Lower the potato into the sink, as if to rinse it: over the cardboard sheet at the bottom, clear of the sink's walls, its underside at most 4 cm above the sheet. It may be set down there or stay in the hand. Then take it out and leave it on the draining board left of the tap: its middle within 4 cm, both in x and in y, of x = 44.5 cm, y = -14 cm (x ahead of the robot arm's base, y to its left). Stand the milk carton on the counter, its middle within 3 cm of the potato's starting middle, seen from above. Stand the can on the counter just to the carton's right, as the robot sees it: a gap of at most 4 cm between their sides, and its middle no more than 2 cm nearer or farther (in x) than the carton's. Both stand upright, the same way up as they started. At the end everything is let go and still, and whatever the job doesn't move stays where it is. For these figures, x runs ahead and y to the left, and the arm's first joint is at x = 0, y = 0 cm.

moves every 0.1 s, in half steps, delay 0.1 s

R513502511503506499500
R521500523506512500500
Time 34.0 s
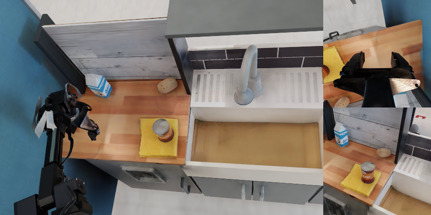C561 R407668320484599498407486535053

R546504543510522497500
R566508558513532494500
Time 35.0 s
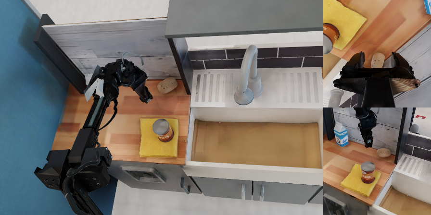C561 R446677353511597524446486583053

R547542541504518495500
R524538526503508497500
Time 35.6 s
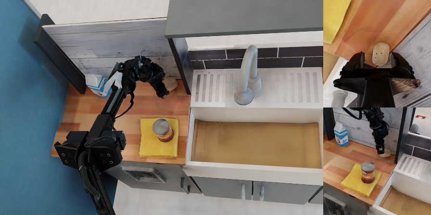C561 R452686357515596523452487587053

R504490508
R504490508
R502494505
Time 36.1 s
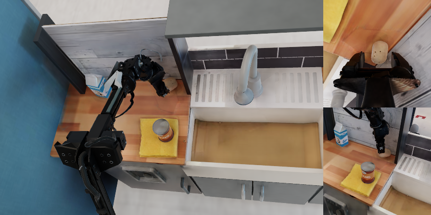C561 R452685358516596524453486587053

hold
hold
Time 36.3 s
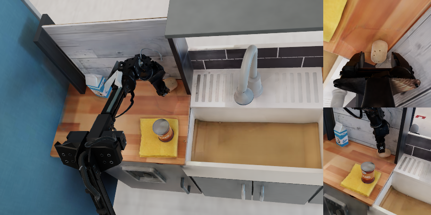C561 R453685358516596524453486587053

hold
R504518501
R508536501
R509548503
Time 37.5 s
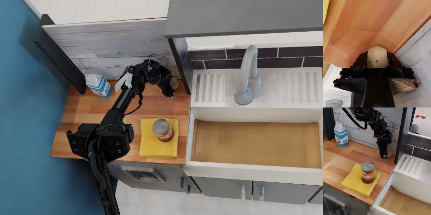C561 R455695361516595525453485587034

R499504497497500501485
R497504497
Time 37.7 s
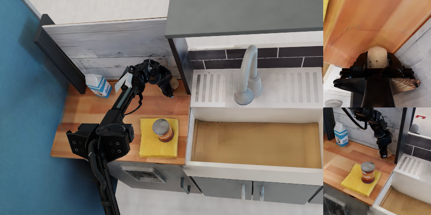C561 R455695361516595525453485587034

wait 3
R498484495
R496466492
R502452477
R508450462
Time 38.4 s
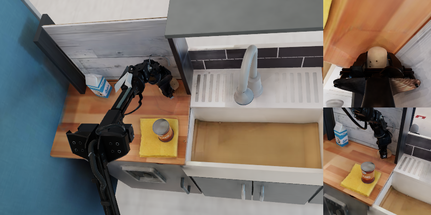C561 R455693360516596524453486587034

R524458434497502503490
R540474410494502504490
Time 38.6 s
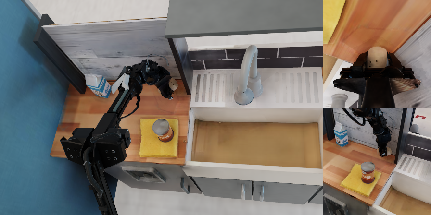C561 R456690356516596524453486587034

R563488398493504506490
R581494396495506507490
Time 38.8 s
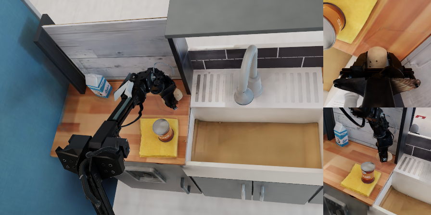C561 R461689344513598518452491587033

R593496411498508506490
R599500422497508503490
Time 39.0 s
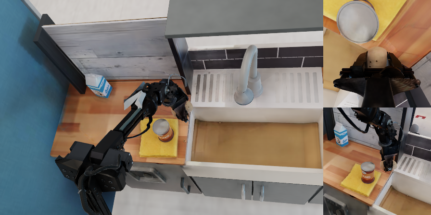C561 R470689334511598515453492588033

R585518444499506502490
R567536457499506502490
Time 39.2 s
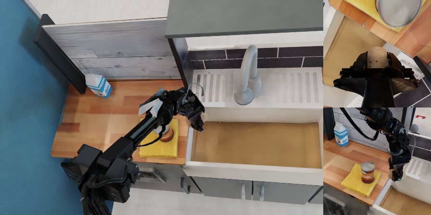C561 R479690329511598515454492588033

R544570474
R527598484
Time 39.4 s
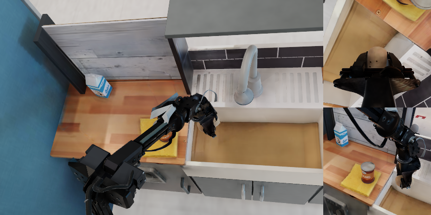C561 R484694327513598517455490589033

R510614491496502505490
R501612496496502505490
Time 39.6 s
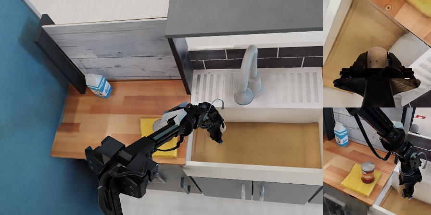C561 R485702326512598516455491589033

R498584499
R498560499
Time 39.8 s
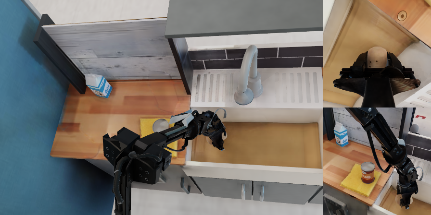C561 R484715324509599513455492589033

R502526505
R504504508
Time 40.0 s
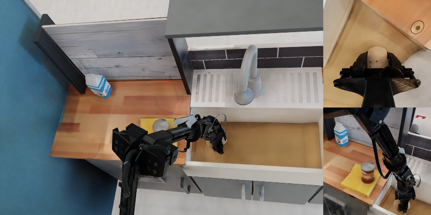C561 R484718324509599513455492589033

R502500505
R502498505
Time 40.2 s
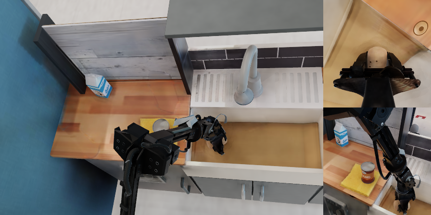C561 R484718325509599513456492589033

R502498505
hold
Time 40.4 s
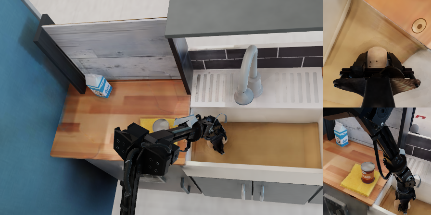C561 R484718325509599514456492589033

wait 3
R498480499
R498462499
R497426497
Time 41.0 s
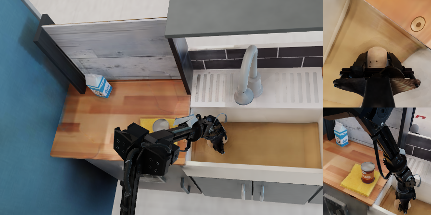C561 R485717325509599514456491589033

R495394496
R498380506
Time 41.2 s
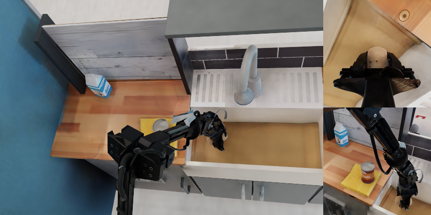C561 R485707326509599514456492589033

R496386511503498499490
R498418533503492497490
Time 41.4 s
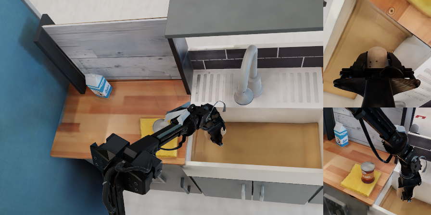C561 R485697325509599512456493589033

R501446554506490496490
R502476582508486496490
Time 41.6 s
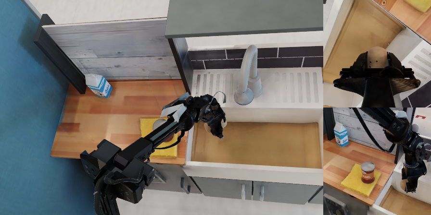C561 R487690330511598517455490589033

R499492606508480495490
R497508612506478496490
